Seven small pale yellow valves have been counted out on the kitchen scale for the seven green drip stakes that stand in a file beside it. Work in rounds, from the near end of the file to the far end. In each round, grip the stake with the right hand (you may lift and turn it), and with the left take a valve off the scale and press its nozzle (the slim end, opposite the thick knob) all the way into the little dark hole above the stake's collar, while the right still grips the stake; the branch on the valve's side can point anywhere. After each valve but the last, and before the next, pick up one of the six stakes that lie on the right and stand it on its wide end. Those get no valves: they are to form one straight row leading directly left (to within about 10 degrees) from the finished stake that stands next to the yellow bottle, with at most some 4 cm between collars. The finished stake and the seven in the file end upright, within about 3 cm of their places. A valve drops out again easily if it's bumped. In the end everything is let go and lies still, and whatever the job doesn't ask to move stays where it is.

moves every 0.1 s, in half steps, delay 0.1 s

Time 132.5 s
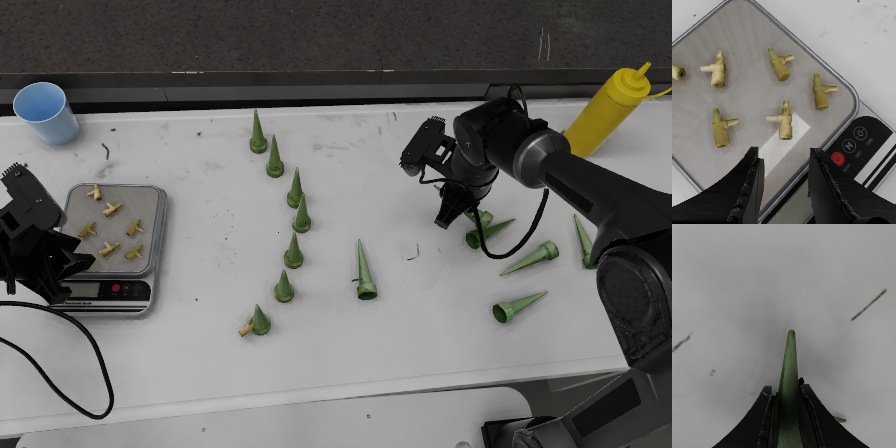C563 R560663342513598517558478579012 L428661317540583538568500427025

R504468588573524539490
R505464591575526538490
R507460591575526538490
R509454593577526538490
R511450593580524536490
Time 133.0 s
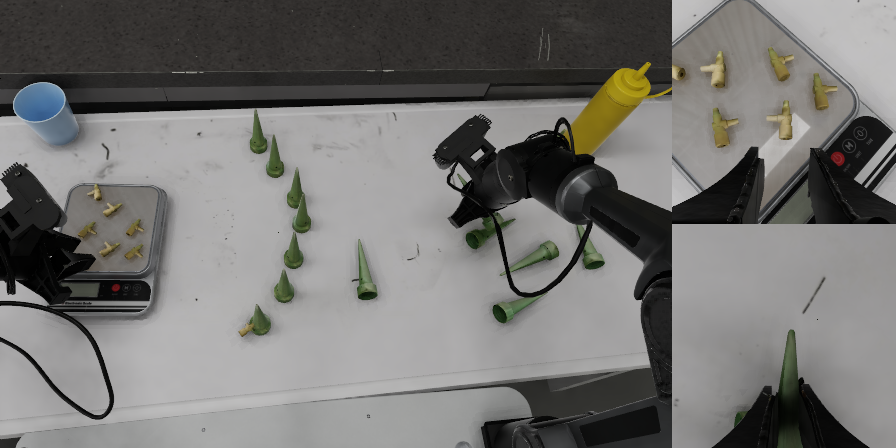C563 R567662345506592538576471558012 L428661317540583538568500427025

R513444595582524536490
R513438593582522536490
R513432593582520536490
R515426591584522536490
R521420592586524534490
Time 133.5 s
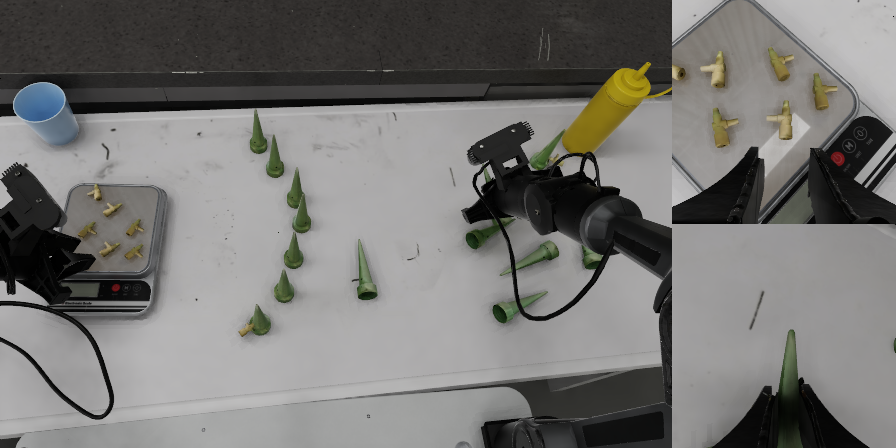C563 R575663349503581559589471535012 L428661317540583538568500427025

R532420591586526532490
R536422589586526534490
R542430585586528534490
R542430583584526532490
R529426574574518523490
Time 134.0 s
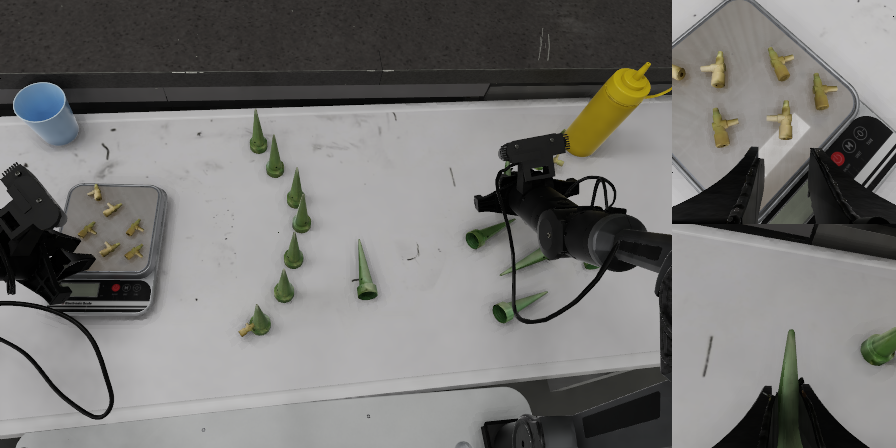C563 R582663355504565576598481511012 L428661317540583538568500427025

R527420568573516521490
R527418564571516519490
R528418560571516517490
R526416558567514515490
R522416550563512511490
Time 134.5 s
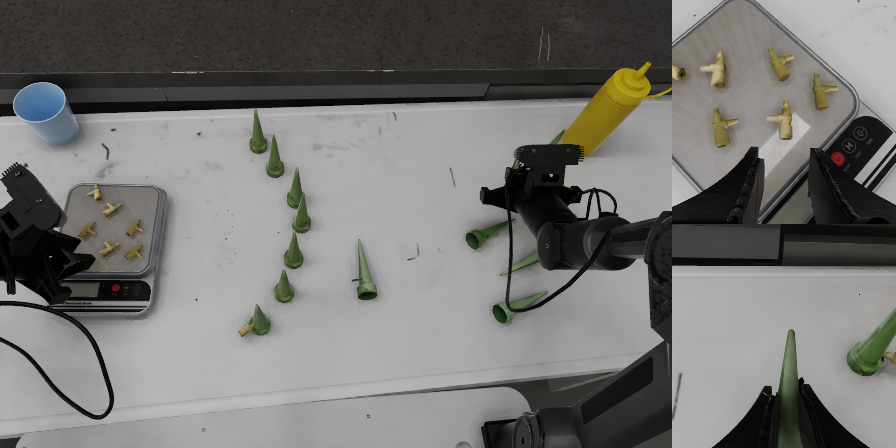C563 R587665360506554584600490499012 L428661317540583538568500427025

R523418546561512510490
R525420544559512510490
R527422542559512510490
R525424540558510508490
R519424536554508506490
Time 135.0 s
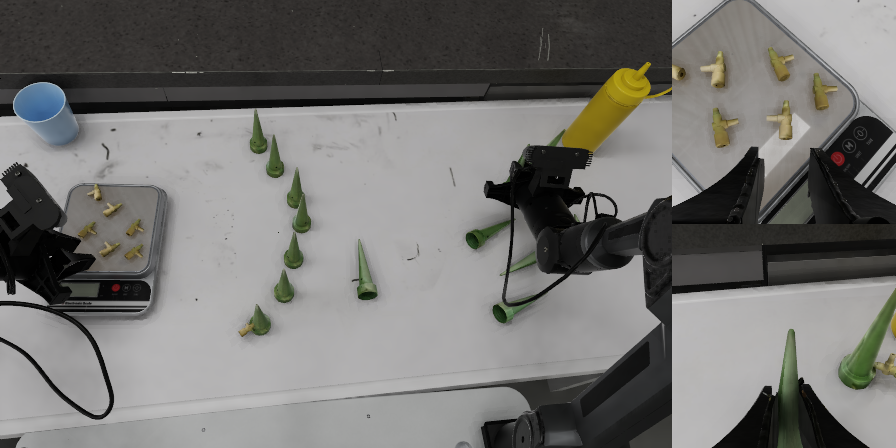C563 R589665363508546588600496493012 L428661317540583538568500427025

R516424531550506504490
R514424531546506501490
R512424529546506501490
R512424529546506501490
R510424529544504501490
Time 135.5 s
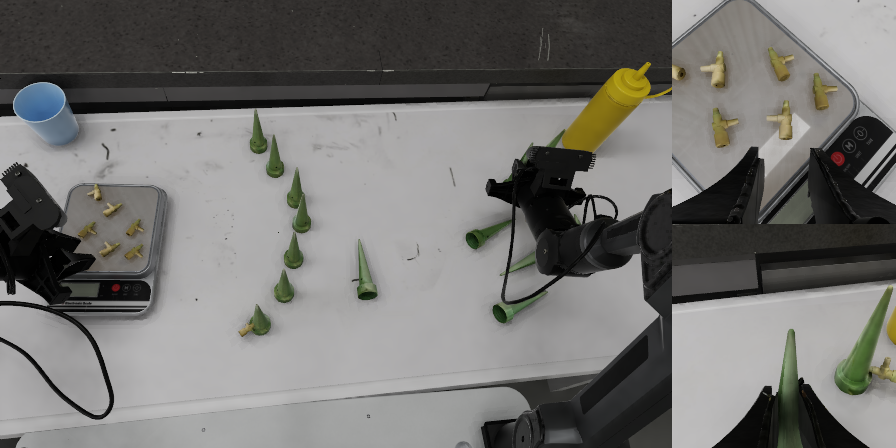C563 R590665364509543590600498491012 L428661317540583538568500427025

R508424527542502499490
R504426526540500497490
R500426524538500497490
R498428524536500497490
R496430522534498496490
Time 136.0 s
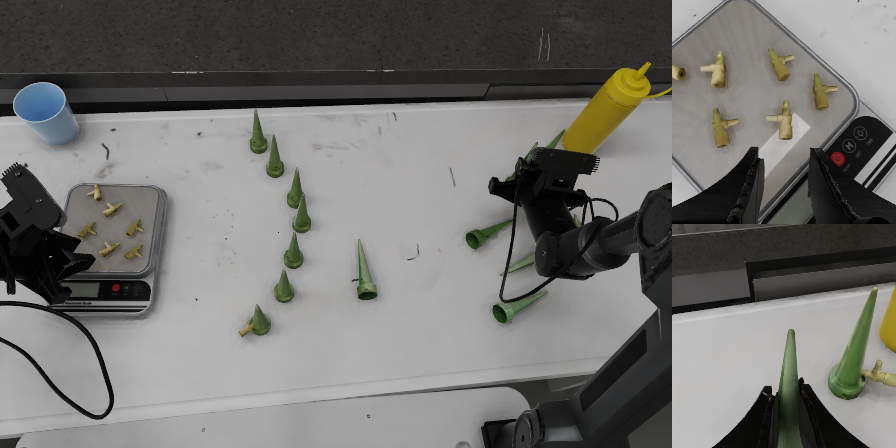C563 R592664364511540591599500488012 L428661317540583538568500427025

R494434522530496496490
R495444518526496496490
R495452514522498498490
R495460512518498497490
R495470510512498497490
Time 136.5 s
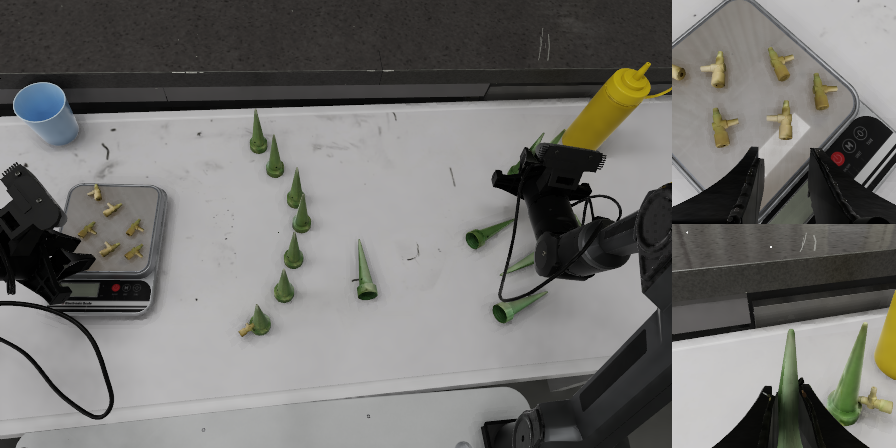C563 R592659366512531594599501488012 L428661317540583538568500427025

R498480506508498499490
R498488504
R500494502
hold
hold
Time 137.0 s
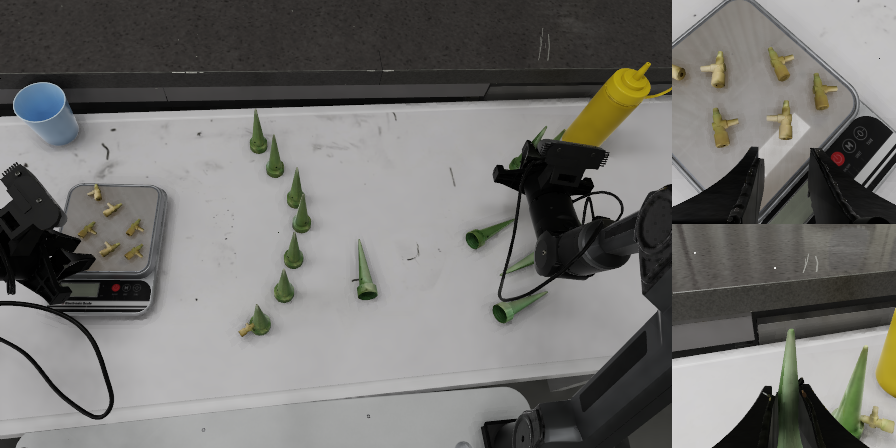C563 R592656367511527596599501488012 L428661317540583538568500427025

hold
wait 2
R503506508
R505512518498500498490
R506522531
R505532536498500496490
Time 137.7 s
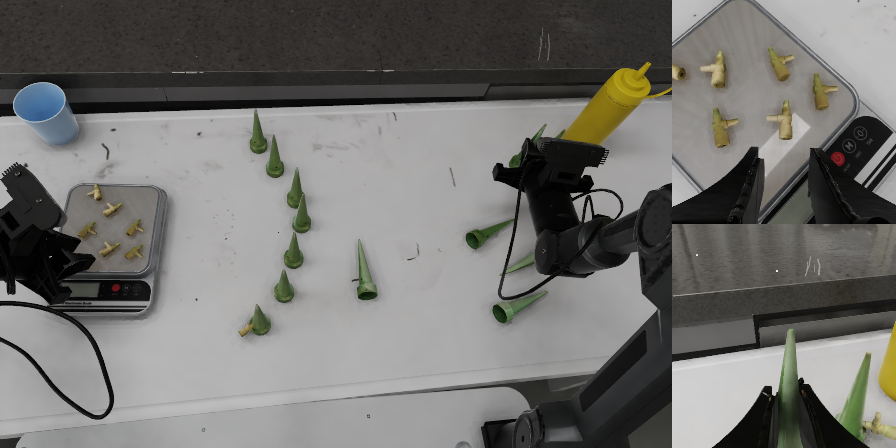C563 R592656368511526596599500489012 L428661317540583538568500427025

R504538534496500496490
R502530526
R503524520498500496490
R503522516
R503522514
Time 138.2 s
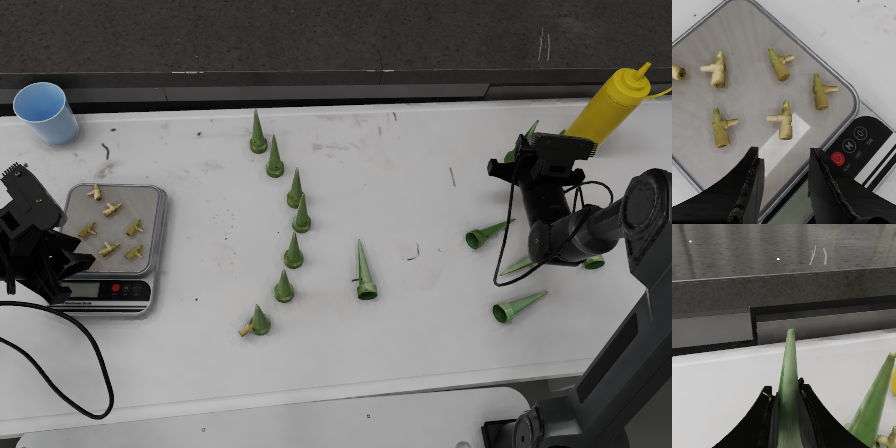C563 R592662374510527596599498490012 L428661317540583538568500427025

R501520514
R501514510
R502514506
R502516502
R502514502
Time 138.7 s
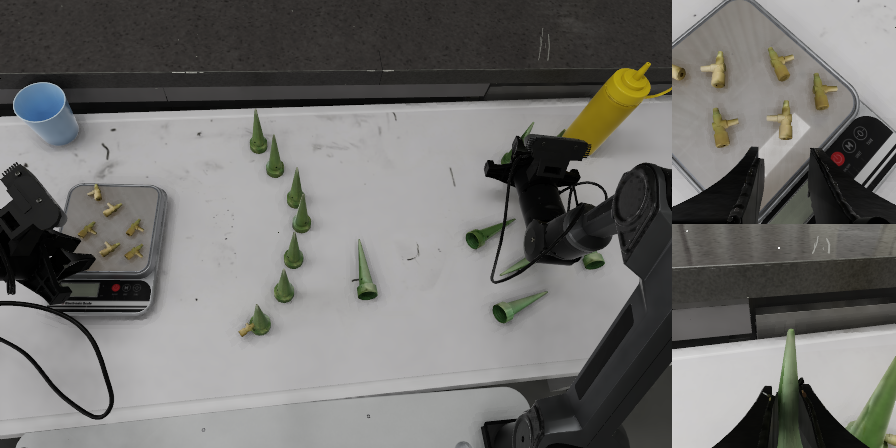C563 R592665375510527596600498490012 L428661317540583538568500427025

R502510502
R502510502
R502510502
R502510502
R502510500
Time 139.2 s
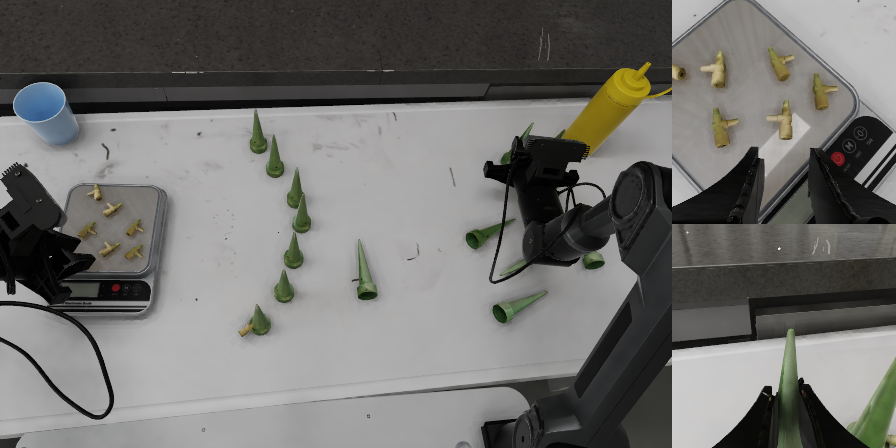C563 R593665375510526596599497490012 L428661317540583538568500427025

R500508500
R500508498
R500508498
R500508498
R500508498
R500506498
R500506498
R500506498
R500506498
R500506498
R500506498
R500506498
R500504498
R500506498
R500504498
R500504498
R500504498
R500504498
R500504498
R500504498
R500504498500500498516
R500504498500500498516
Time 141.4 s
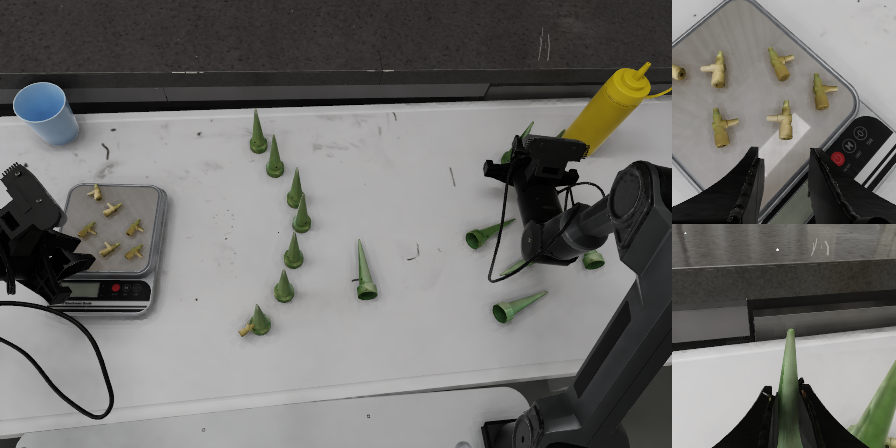C563 R593665376511525596599497490013 L428661317540583538568500427025

R500502498500500500513
R500480504506500498500
R499468508512500499500
R499468508512500499500
R499470508510500499500
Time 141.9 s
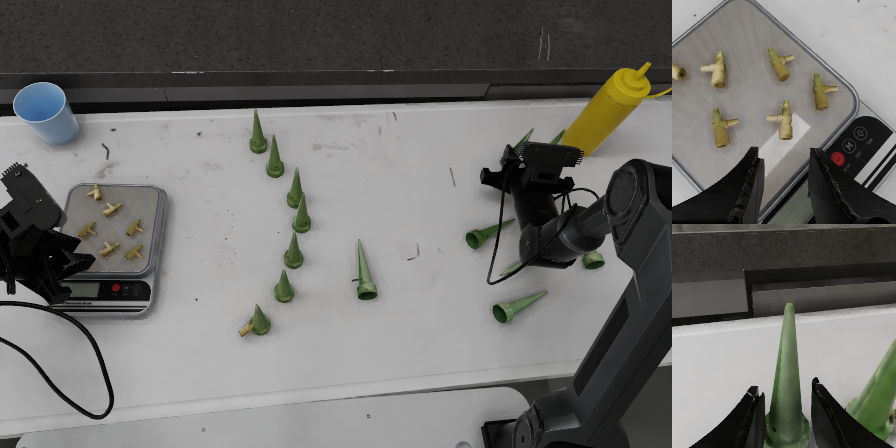C563 R593670374511530595599497490027 L428661317540583538568500427025

R498474500508500499500
R498482494
R496482474
R493478457
R492464443
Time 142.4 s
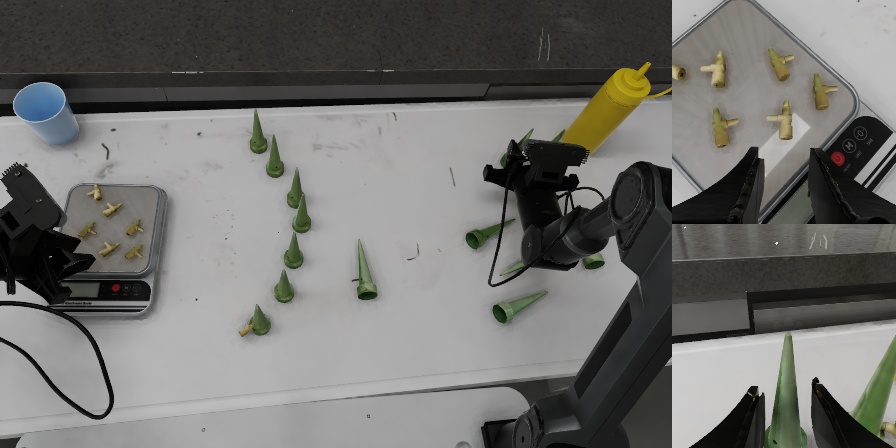C563 R592665373511527596599497489027 L428661317540583538568500427025

R493450437
R478446438498498496500
R464454439492494493500
R465476455488494493500
R451500458483490491500
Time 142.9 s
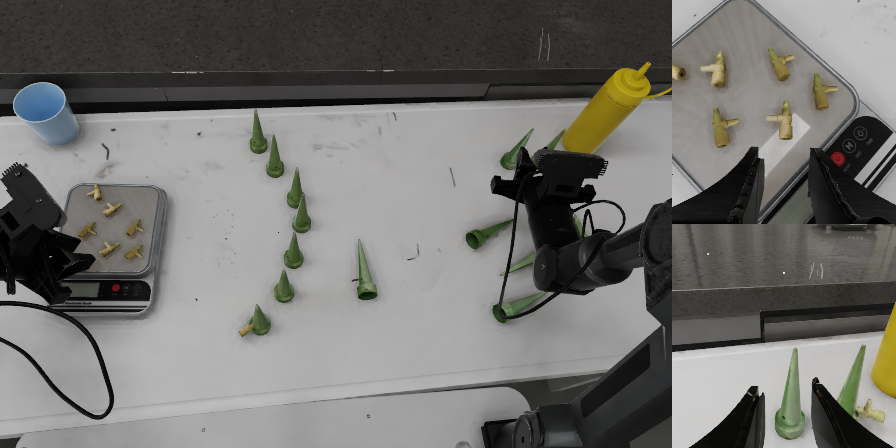C563 R588653361510525596599495491027 L428661317540583538568500427025

R437514459477484490500
R431518457473482488500
R425522456471480488500
R423524456471478486500
R425526456473478488500
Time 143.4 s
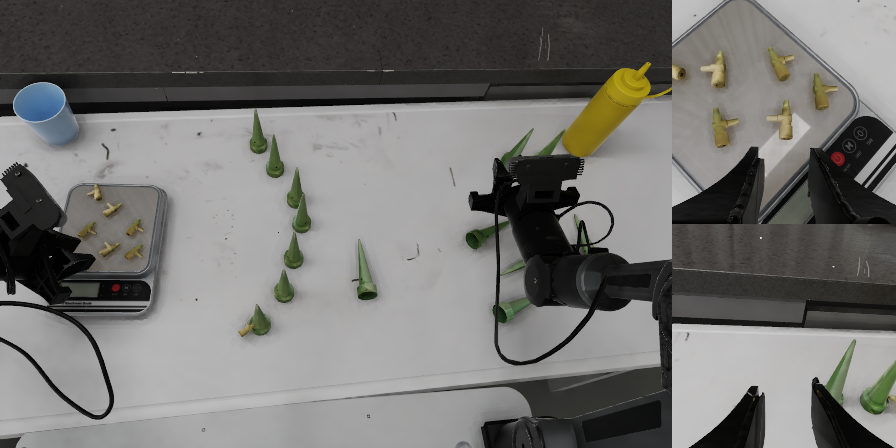C563 R575650353501535594599486504027 L428661317540583538568500427025

R423528456473476488500
R421528454473474488500
R425528454473474488500
R425530454473472488500
R423530452473470486500
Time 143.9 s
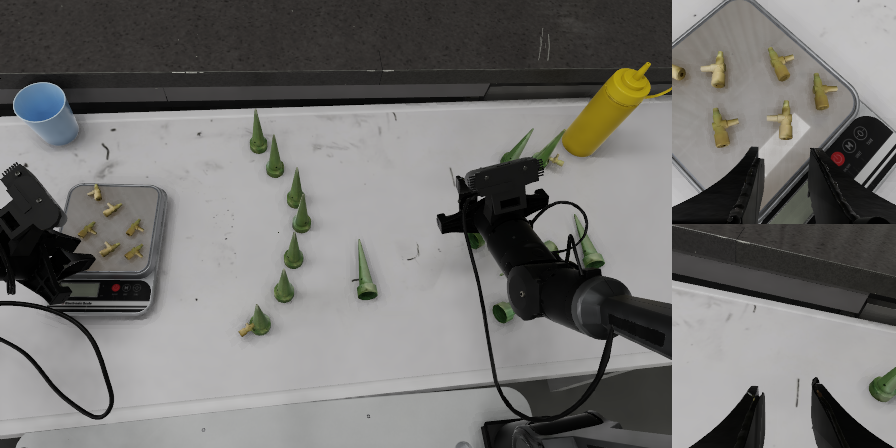C563 R559649345488545588595481523027 L428661317540583538568500427025

R429530457473472488500
R429528459473470488500
R425524460475470488500
R430520465477472488500
R427520463477470486500
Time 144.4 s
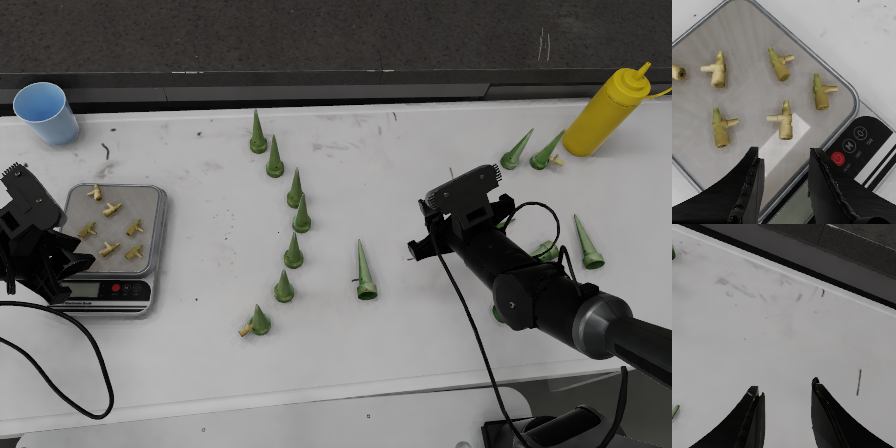C563 R544650336474556579587478544027 L428661317540583538568500427025

R425522458473468488500
R433522463475470488500
R431524459473470488500
R427524457473466486500
R437524461475470486500
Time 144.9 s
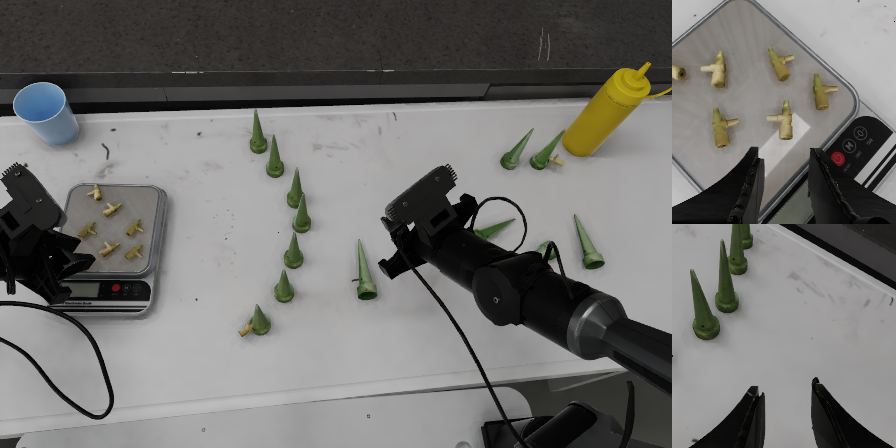C563 R530649329463565566576481562027 L428661317540583538568500427025

R435524459473468484500
R431528455471468482500
R441532460471472484500
R439536455469470484500
R437536453469468482500
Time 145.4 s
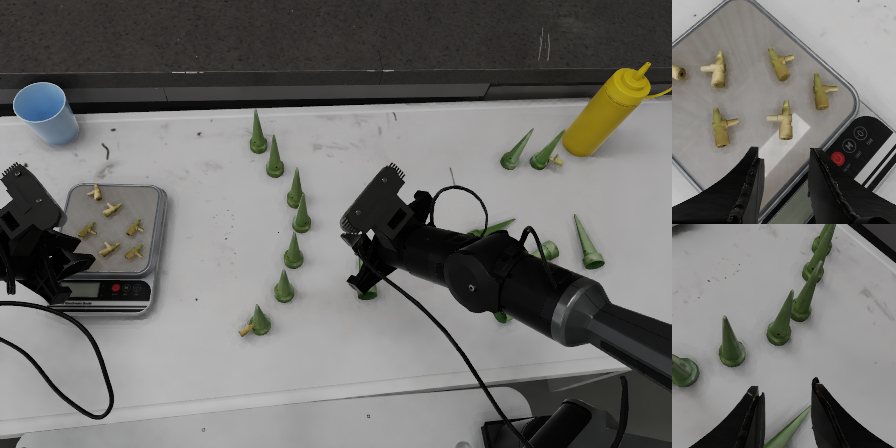C563 R516647322454573551560484578027 L428661317540583538568500427025

R443534456469472484500
R447534456471474484500
R457534459473476484500
R461534461473478484500
R467534463475480486500
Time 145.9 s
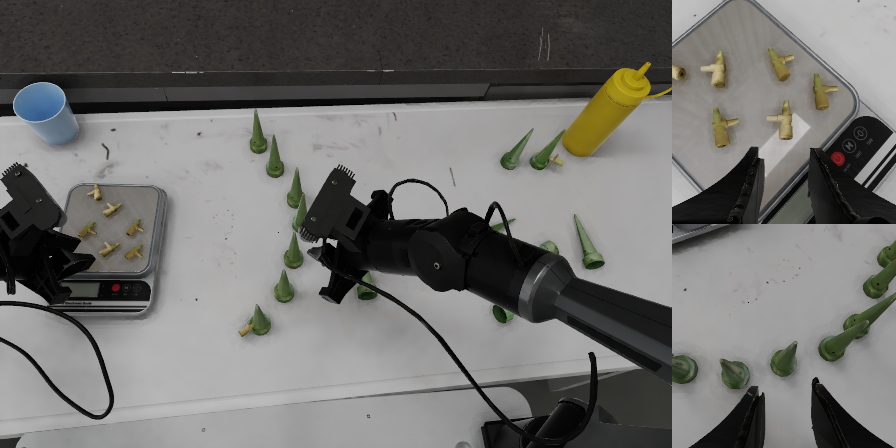C563 R505647316450579535545489589027 L428661317540583538568500427025

R476534466477484486500
R480532468479486488500
R484532471479488488500
R486532471479488488500
R486532471479488488500
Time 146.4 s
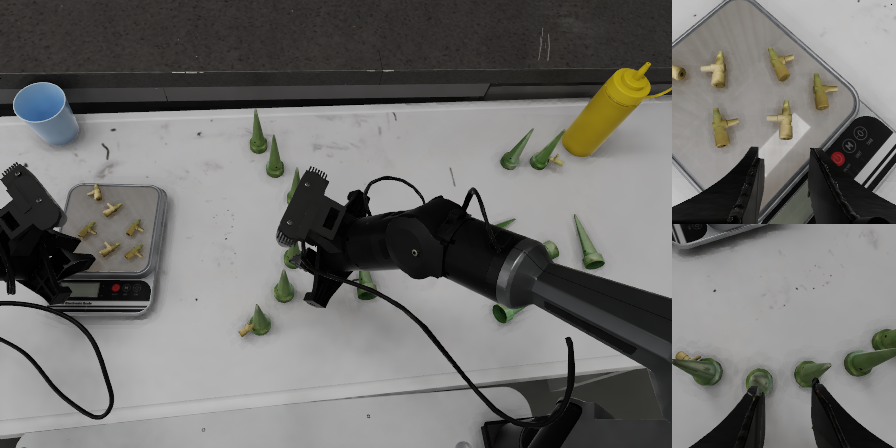C563 R499647314449582527537493593027 L428661317540583538568500427025

R486532469479488488500
R488530469481490489500
R494530473483492489500
R500530476483494489500
R504532478483496489500
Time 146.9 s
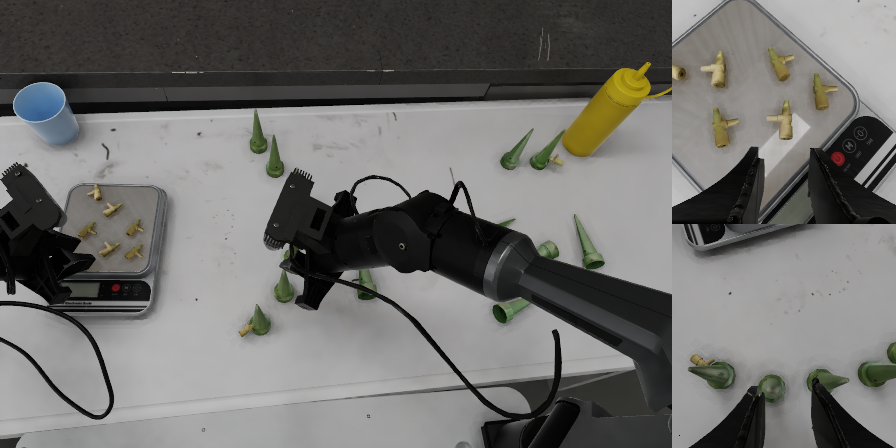C563 R496647312449583522533495594027 L428661317540583538568500427025

R504532478483496489500
R506532478485496489500
R506530478485496491500
R505526482487498491500
R503516486490498495500
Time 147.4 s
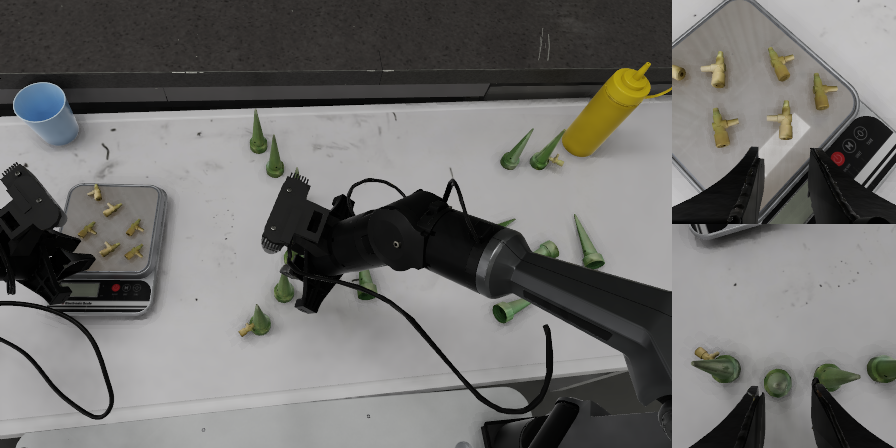C563 R497650311451585518531497595027 L428661317540583538568500427025

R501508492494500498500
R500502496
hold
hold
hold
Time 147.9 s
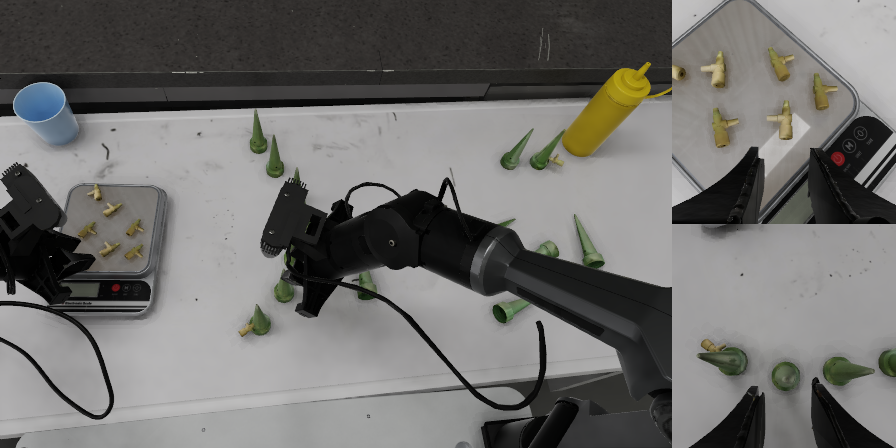C563 R497651310453587515531500595027 L428661317540583538568500427025

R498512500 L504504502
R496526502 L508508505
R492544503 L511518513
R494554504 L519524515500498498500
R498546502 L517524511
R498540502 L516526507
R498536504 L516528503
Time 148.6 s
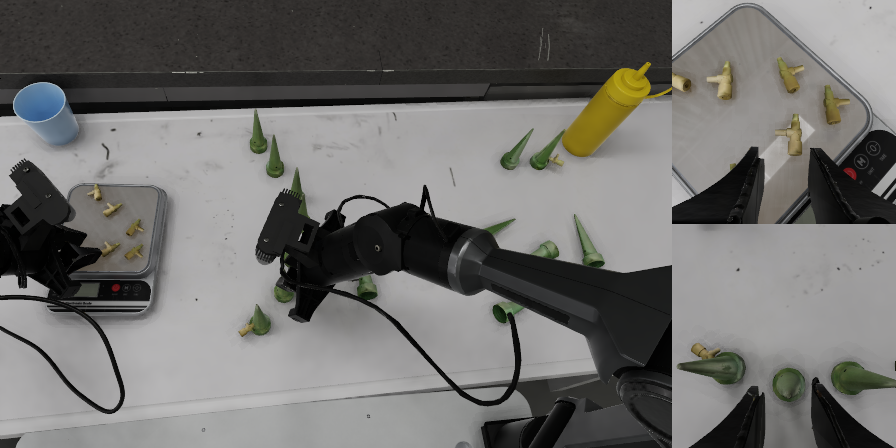C563 R495659310453587515532501595027 L429662321539583540570502428025

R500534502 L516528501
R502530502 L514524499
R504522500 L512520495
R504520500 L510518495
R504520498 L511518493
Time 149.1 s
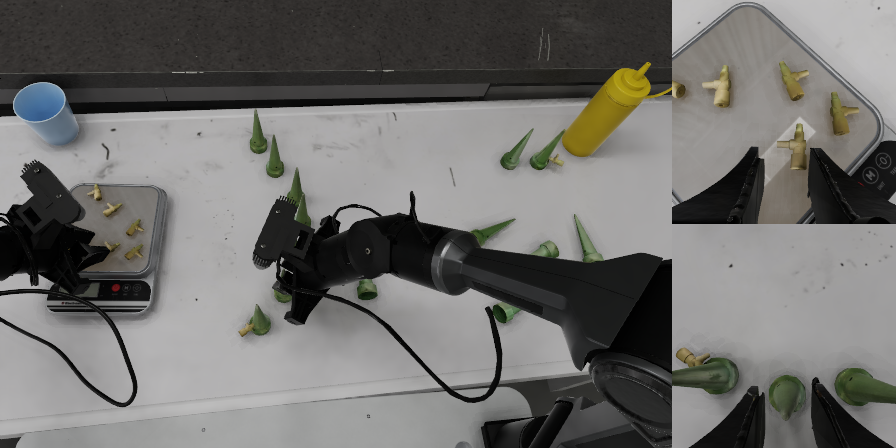C563 R494664311452587515532501595027 L430665322539583541570502429025

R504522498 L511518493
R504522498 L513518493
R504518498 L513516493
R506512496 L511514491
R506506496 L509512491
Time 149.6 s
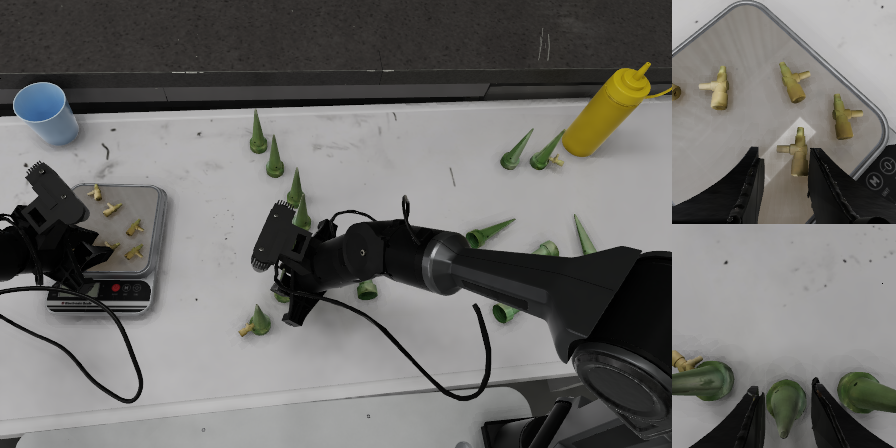C563 R493667311452586515532501595027 L431667323539583541570502429025

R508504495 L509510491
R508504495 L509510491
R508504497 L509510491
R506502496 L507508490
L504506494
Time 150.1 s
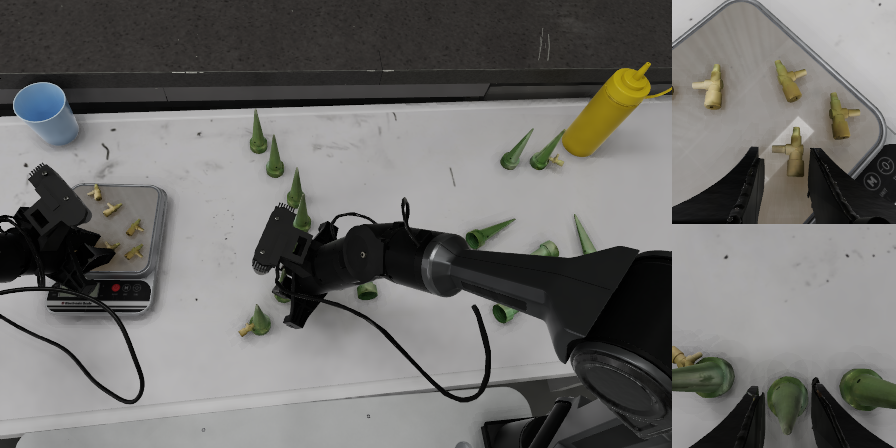C563 R494668311453587515532501595027 L431667322539583540570501428025

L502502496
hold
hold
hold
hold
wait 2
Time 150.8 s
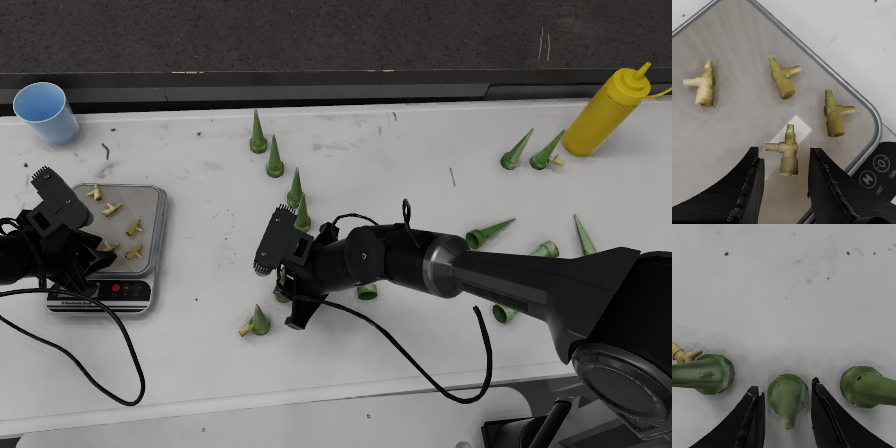C563 R494668310453587515531500595027 L432668322540583539569500428025

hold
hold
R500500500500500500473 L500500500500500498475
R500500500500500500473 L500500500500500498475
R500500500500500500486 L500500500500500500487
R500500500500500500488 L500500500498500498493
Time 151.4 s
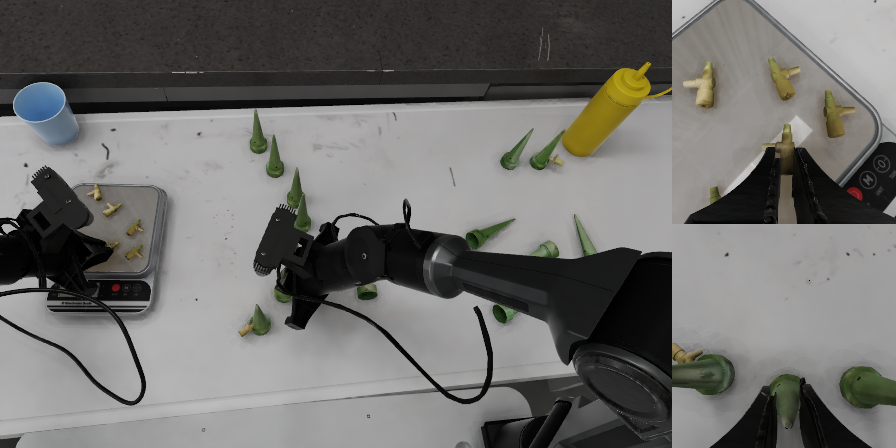C563 R494668310453587515531500595013 L432668322540583539569501428007

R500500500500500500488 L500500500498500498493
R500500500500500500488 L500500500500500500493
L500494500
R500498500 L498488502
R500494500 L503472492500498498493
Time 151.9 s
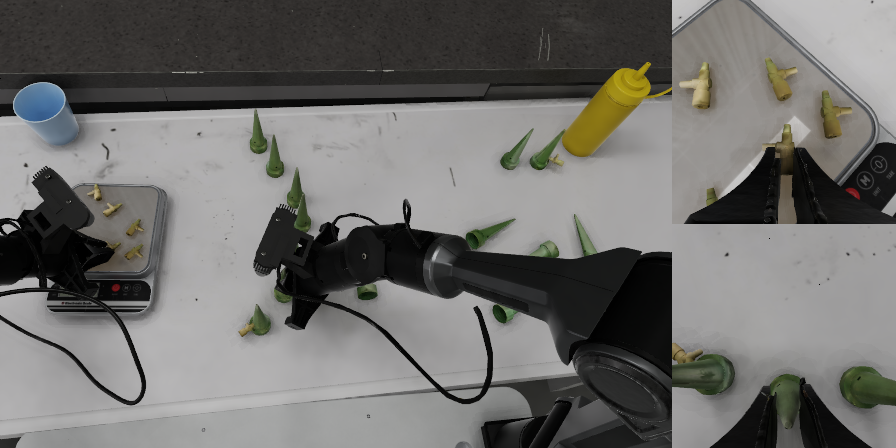C563 R494668310453587515531500595013 L432668321541583539569500428007

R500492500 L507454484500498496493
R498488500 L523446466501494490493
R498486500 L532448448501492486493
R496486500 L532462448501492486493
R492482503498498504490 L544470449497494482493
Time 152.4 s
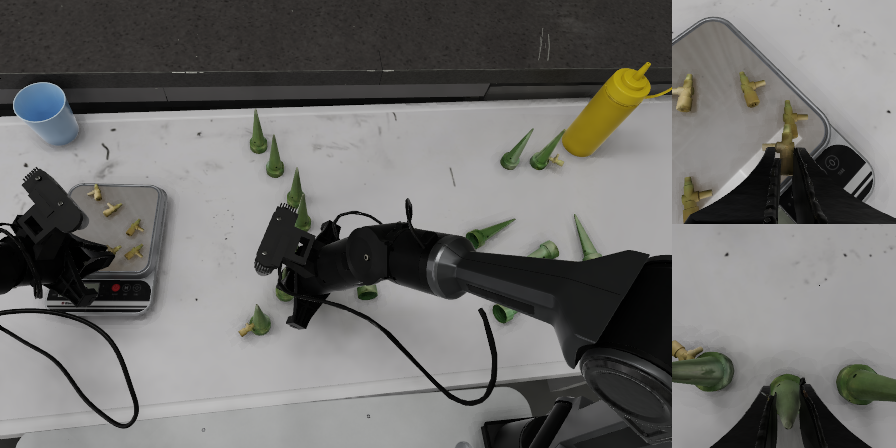C563 R495667310453587516531499595013 L436660316544580540571496429007

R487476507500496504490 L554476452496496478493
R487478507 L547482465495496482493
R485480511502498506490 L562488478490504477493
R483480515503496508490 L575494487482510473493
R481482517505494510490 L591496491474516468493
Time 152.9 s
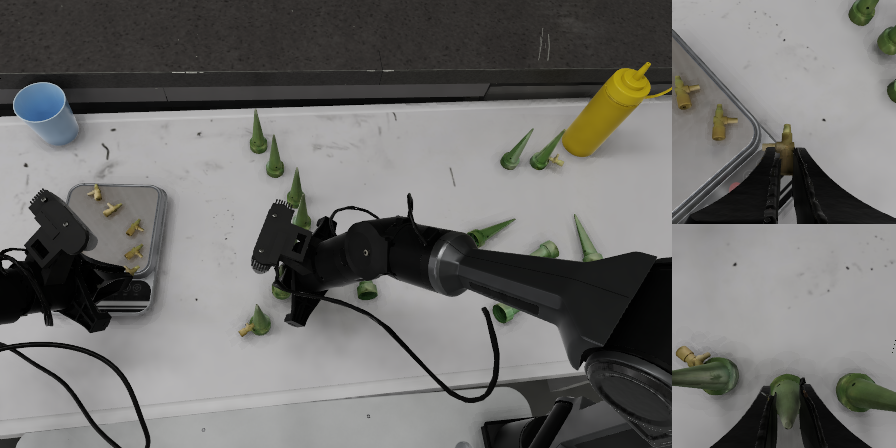C563 R493664311452586515528499596013 L446657307553576537570485430007

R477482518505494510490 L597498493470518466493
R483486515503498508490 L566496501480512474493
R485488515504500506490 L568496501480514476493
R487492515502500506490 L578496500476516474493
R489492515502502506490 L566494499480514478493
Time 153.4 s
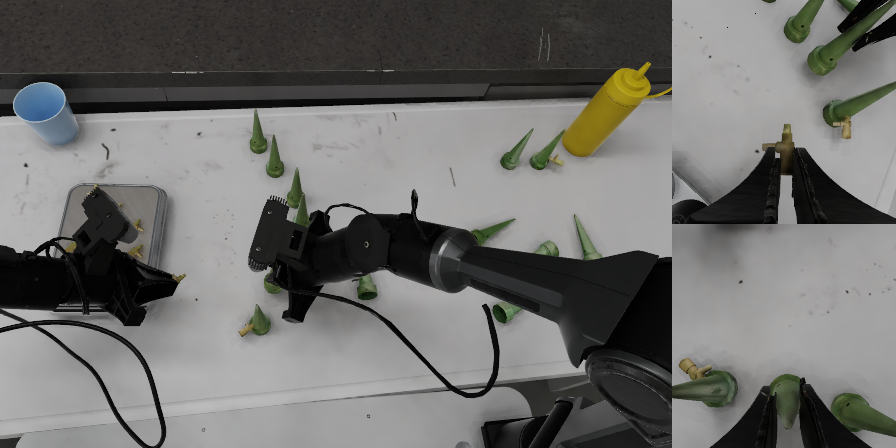C563 R491662311447584515523497597013 L460658306568571518558462428007

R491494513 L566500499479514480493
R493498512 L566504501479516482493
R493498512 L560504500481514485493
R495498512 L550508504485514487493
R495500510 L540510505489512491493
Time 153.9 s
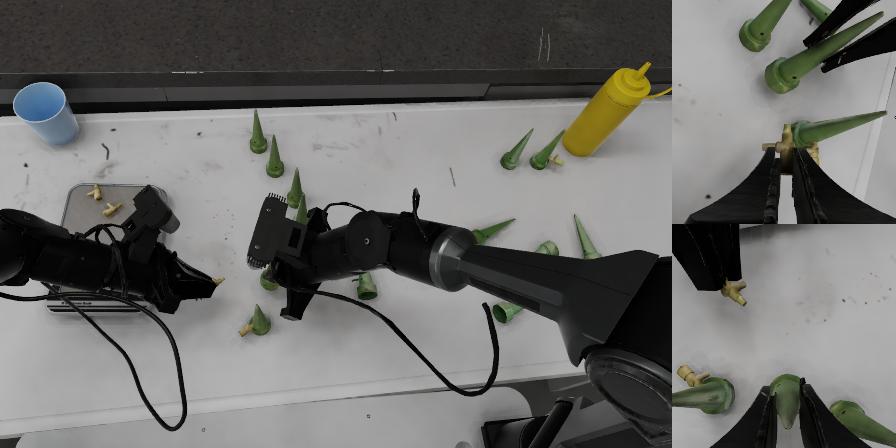C563 R490661312446582516523496597013 L471661306575566502548448429007

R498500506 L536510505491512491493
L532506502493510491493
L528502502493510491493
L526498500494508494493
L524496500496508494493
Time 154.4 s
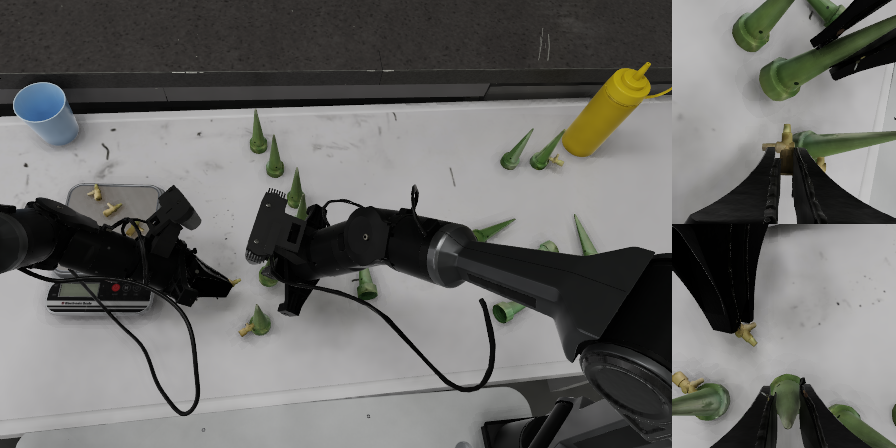C563 R489661314445582516524497597013 L476666308576565494544443431007

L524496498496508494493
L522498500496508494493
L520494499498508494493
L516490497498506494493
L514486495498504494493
